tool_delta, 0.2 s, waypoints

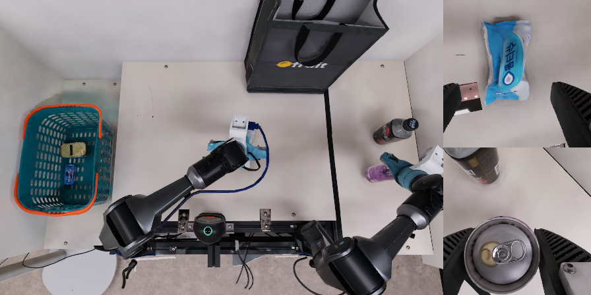R 529 805 103, 29 90 33, 72 2 -69, 57. L 56 817 168, 15 95 27, 98 -11 -16, 93. Camera 1095, 0 98 21, 100 0 0

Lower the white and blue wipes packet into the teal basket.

R512509499497504502458 L500494506503500501501
